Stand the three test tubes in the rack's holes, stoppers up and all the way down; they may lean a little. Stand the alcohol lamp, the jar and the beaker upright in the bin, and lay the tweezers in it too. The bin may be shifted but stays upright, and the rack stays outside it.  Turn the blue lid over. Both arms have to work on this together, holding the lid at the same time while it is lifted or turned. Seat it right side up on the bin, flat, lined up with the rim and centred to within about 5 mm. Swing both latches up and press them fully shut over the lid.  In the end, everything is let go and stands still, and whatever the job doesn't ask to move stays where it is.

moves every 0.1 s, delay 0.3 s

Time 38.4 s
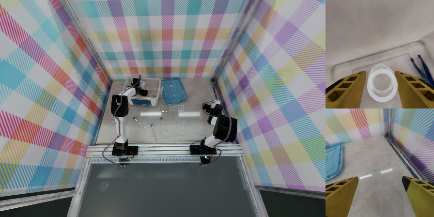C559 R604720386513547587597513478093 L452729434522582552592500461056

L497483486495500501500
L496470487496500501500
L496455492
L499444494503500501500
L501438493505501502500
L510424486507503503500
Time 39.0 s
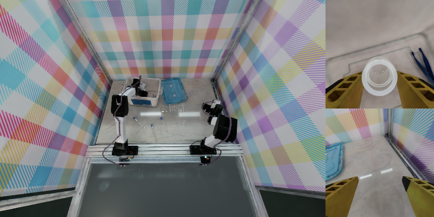C559 R604720386513547587597513478093 L451731430521587545592497461056

L519412483509505504500
L528400479512507504500
L536394474513509504500
L537404467512508504500
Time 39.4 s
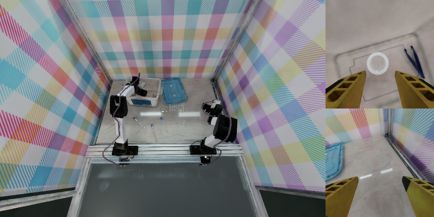C559 R604720386513547587597513478093 L452720426521588543592498460056

L534418463509507504500
L534439459504506505516
L536451457501506505516
L544463453499506504508
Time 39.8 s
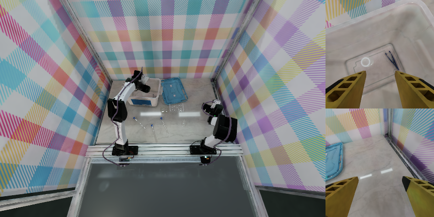C559 R604720386513547587597513478093 L465696419525583549587503450056

L550470448497507504500
L555477444496507504500
L557483443495507504500
L555494441494507505500
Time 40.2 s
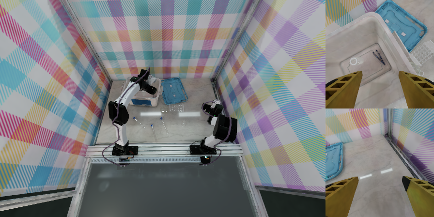C559 R604720386513547587597513478093 L481692407527587541580504440072

L553505441492506507500
L550515441491505509500
L550521441491505510500
L548525439491504511500
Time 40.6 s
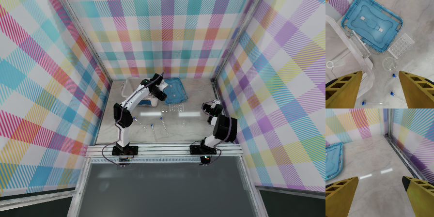C559 R604720386513547587597513478093 L502690388529591531570502429072

L548523439492504510500
L551521442494504508500
L553520445496504506500
L548524453498503505500
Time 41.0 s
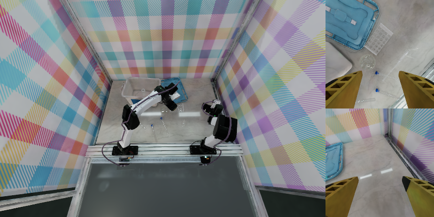C559 R604720386513547587597513478093 L519699371525595519562499422072

L542529459499503505500
L525529474499501506500
L513527487500499506500
L502514496501497505500
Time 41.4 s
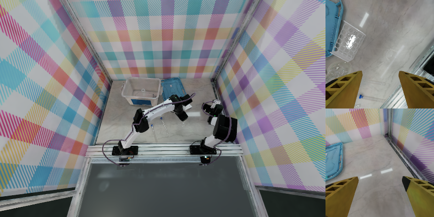C559 R604720386513547587597513478093 L538708353522597511554497416072

L498502500502497503500
L498494501503497501500
L498492502503497501500
L498492502503497501500
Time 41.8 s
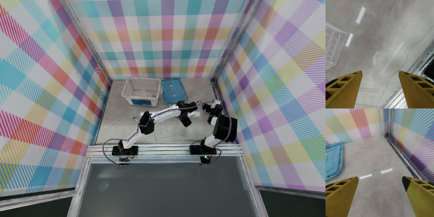C559 R604720386513547587597513478093 L544718347517598507552497415072

L498492502503498501500
L497495502503498501500
L497498500
L497498499
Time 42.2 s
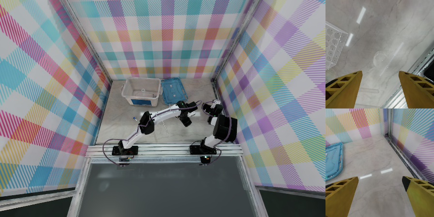C559 R604720386513547587597513478093 L544717348519598508553497415072

L497499498
L499498497
L499498497
L500499497
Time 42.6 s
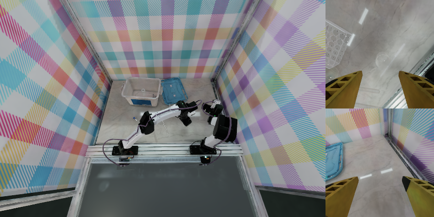C559 R604720386513547587597513478093 L544717348517598511555499416072

L500499498
L499499499
L499498499
L499497500
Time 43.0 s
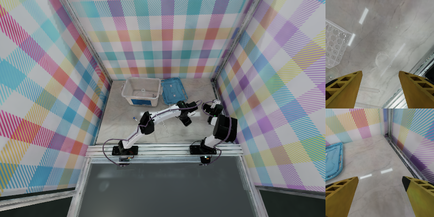C559 R604720386513547587597513478093 L544717348517598510555500416072

L501495500
L501495500
L509503501501501496500
L518511501502501494500
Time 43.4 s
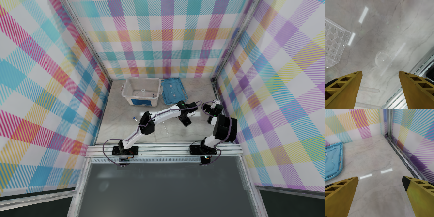C559 R604720386513547587597513478093 L543718348516598510555500416072

L516522501502501495500
L516527502501501496500
L513527503501500497500
L513522505501500496500
L510525505500500498500
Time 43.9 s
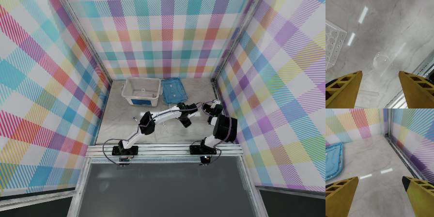C559 R604720386513547587597513478093 L544722347516598510554500416072

L506526503
L506522503
L505521502
L506515503500500500495
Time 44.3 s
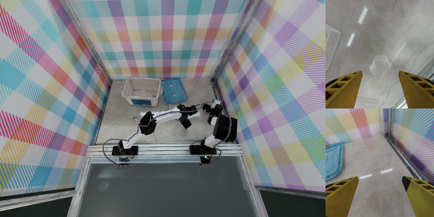C559 R604720386513547587597513478093 L545726347517598511554499416072

L506514503500500500495
L505514503499500500492
L505514503499500500492
L505514503499500500492
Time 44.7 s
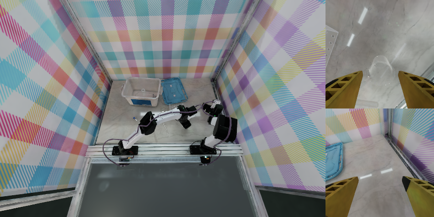C559 R604720386513547587597513478093 L545728347517598510554500416068

L505511502499500500492
L504505502500500499492
L504498502500500498492
L503495502501500498492
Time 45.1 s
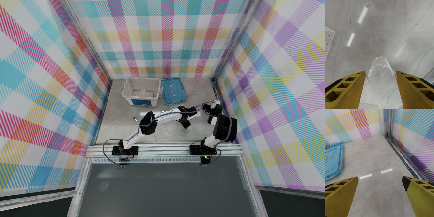C559 R604720386513547587597513478093 L545732347516598510554500416056

L502495501500500499492
L501496500500500499492
L500497500500500500492
L498500499500500501495
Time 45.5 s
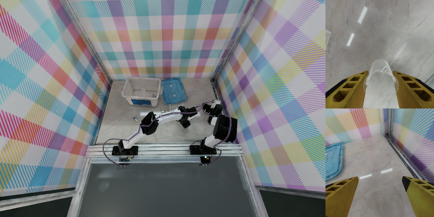C559 R604720386513547587597513478093 L546732347517598510554500416045

L498500499500500501495
L498500500500500501506
L497500500
L498500499
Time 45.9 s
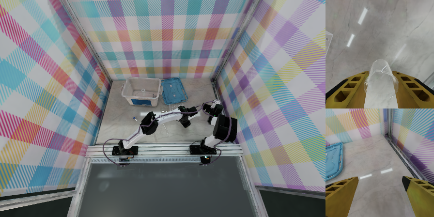C559 R604720386513547587597513478093 L547732348518598511554499416044

L498500499
L498500499
L498500499
L498500499
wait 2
L493491499498499503500
L487483499497499505500
L485472504498498504500
L483468509499497503500
L476464518499495503500
L470458525500493502500
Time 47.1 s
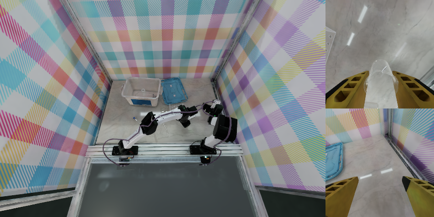C559 R604720386513547587597513478093 L546728347516598510554500416044

L461449534501490500500
L453444538502488499500
L445434540503487497500
L442423541505486494500
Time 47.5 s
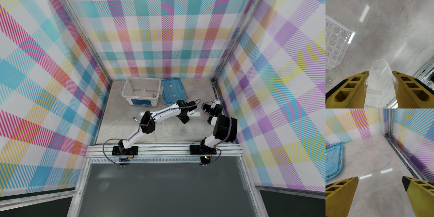C559 R604720386513547587597513478093 L541719353514599510558500419044

L442417541508487491500
L442418539509487490500
L444424536511488489500
L446428535512489489500
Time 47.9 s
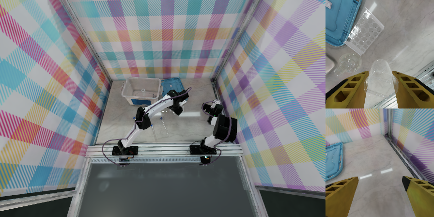C559 R604720386513547587597513478093 L523703369513598513572500430044

L447436537513488490500
L447443542514488490500
L453455541513488492500
L459462538512490493500
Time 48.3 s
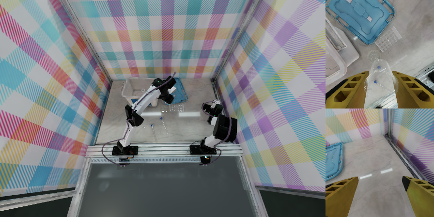C559 R604720386513547587597513478093 L508686380518596523581499441044

L467472535511492494500
L471484534509493496500
L469504537504492498500
L467517542502491499500
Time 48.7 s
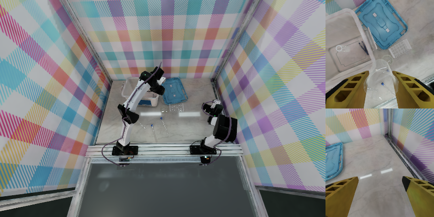C559 R604720386513547587597513478093 L491675395520592535589498454044

L465539545498491501500
L464561547493491503500
L465578544490491504500
L466583542490492503500
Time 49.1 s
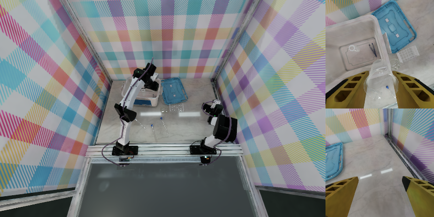C559 R604720386513547587597513478093 L479677404516591538594499465044

L468580531491493502500
L471574526492494501500
L479561518495496500500
L487552514497498499500
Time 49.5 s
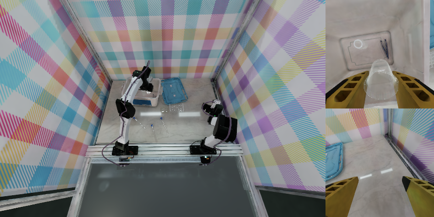C559 R604720386513547587597513478093 L465702414505597524597501477044

L493543505497500499500
L496536501497501499500
L498527501
L498518503
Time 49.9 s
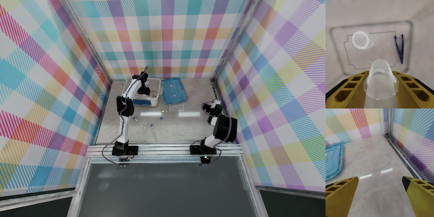C559 R604720386513547587597513478093 L459717416502598517598501481044

L498512505
L499510505
L498510504
L498510503
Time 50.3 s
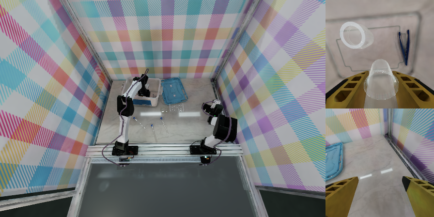C559 R604720386513547587597513478093 L458722415502599515598501481044

L498510502
L499508501
L500506500
L501503500
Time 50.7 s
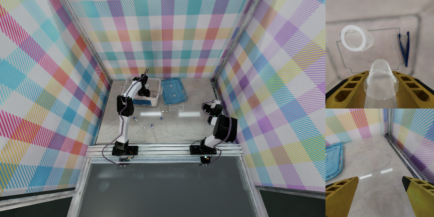C559 R604720386513547587597513478093 L458723416503599516598500481044

hold
hold
hold
L501506501501499500500
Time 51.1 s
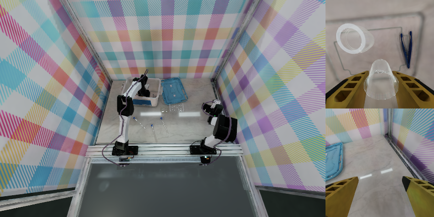C559 R604720386513547587597513478093 L458725416504599515598499480044

L502513503502499500500
L501515503
L501511503
L502507503502500500500
L501507501501499500500
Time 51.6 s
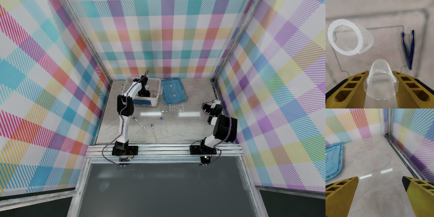C559 R604720386513547587597513478093 L458728416503599515598500480044

L501504500
L501502500
L501500500500499500515
L501499500500499500515
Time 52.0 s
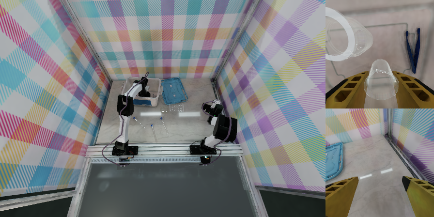C559 R604720386513547587597513478093 L458731416504599515598499480044

L501499500500500500510
hold
hold
hold
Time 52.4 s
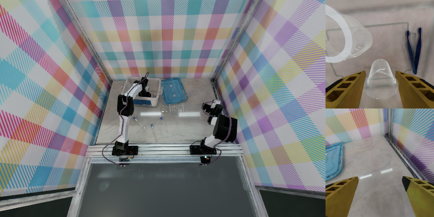C559 R604720386513547587597513478093 L458731416504599515598499480058

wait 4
L499488493497500501500
L497478486494500502500
L498466492497499501500
L499461498500499500500
L502461504504497499500
L505463507507496498500
L513452509512495496500
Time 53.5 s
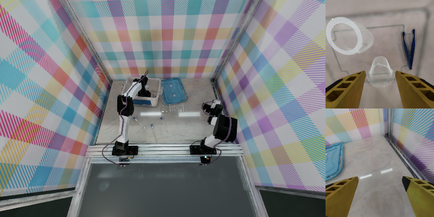C559 R604720386513547587597513478093 L458725416504599515598499480059

L520438512517495494500
L527423510522497493500
L530411508524498492500
L530408500524499492495
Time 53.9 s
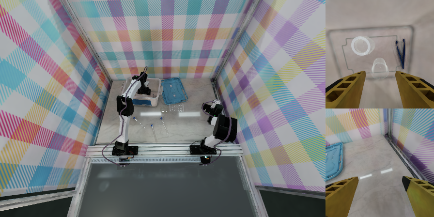C559 R604720386513547587597513478093 L460717420505597522599498484059

L528411495523499493495
L527423484519501496492
L526435475515502499494
L526451463510504502500
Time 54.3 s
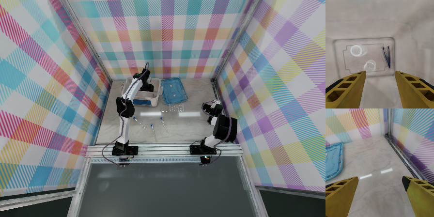C559 R604720386513547587597513478093 L469703420511594533598494483056

L524462453506505504500
L525472443502507506500
L527477435500509506500
L526485437498509505500
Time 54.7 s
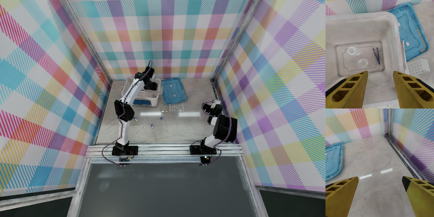C559 R604720386513547587597513478093 L479690411515590541597495477049

L523493442497509504500
L520503456497506502500
L520511466496504502500
L520520475496503501500
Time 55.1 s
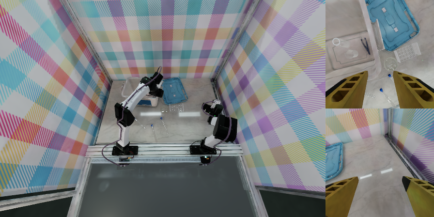C559 R604720386513547587597513478093 L492689393515593535593498464049

L523526481497504500500
L514535485495503502500
L507537490495501503500
L504525496497500502500
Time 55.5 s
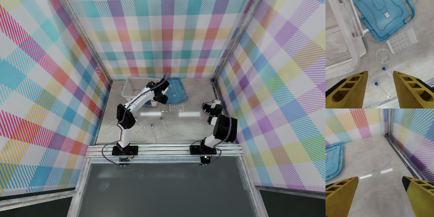C559 R604720386513547587597513478093 L500697381513596526590499457049

L503513498
L504502500
L504499499
L503499499
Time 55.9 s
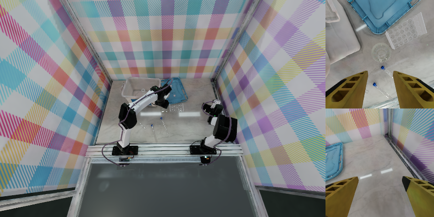C559 R604720386513547587597513478093 L500706378509597520589501455049

L503500498
L503499498
L502498498
L501496500
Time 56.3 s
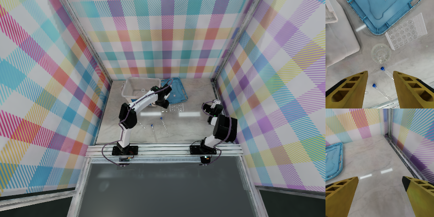C559 R604720386513547587597513478093 L501706379510597521590500456049

L499496500
L499496500
L499496500
L499496501
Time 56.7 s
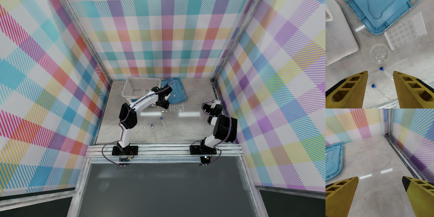C559 R604720386513547587597513478093 L502707378510597521590500455049

L499496500
L505502510503500498500
L511509519505500496500
L511519520504500497500
L508531517
L504538512499500502500
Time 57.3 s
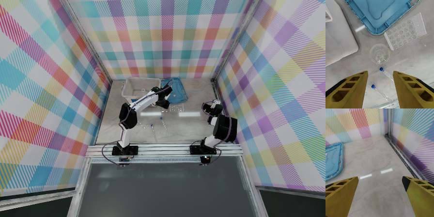C559 R604720386513547587597513478093 L503707379512597523590499455049

L502541510497500503500
L500538508497500503500
L498535506497500503500
L496527505497500503500
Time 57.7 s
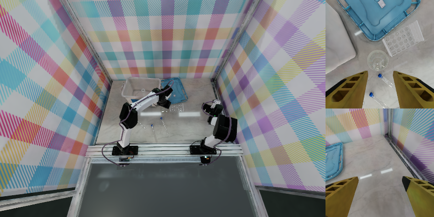C559 R604720386513547587597513478093 L505712382514596525590498455049

L497522506498500503500
L497518505498500503495
L496517505498500503495
L496517504497500503492
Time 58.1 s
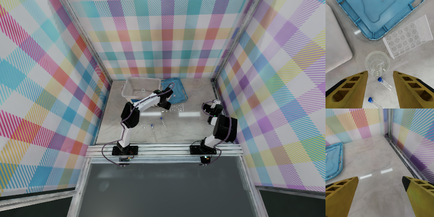C559 R604720386513547587597513478093 L505716382513596524590499455049

L496517504497500503492
L496515504498500502492
L497507504499500501492
L499500503501500500492
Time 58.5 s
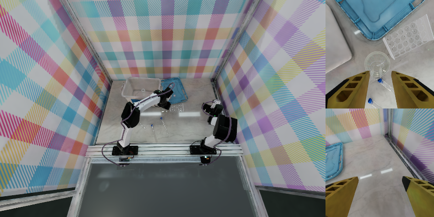C559 R604720386513547587597513478093 L505719382512597523590499456038

L501498501501500500492
L501498500500501500492
L501499499500501500492
L501499499500500500492
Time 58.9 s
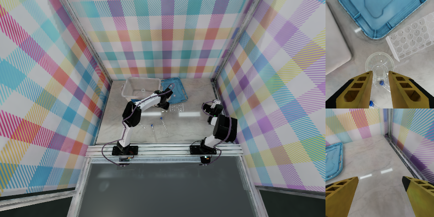C559 R604720386513547587597513478093 L504721383511597522590500456027

L501499500500500500492
L501499500500500500495
L501499500500500500495
L501499500500500500506
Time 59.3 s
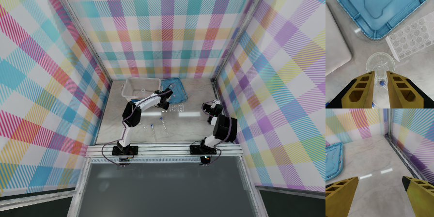C559 R604720386513547587597513478093 L504721383511597522590500456022

hold
hold
hold
hold
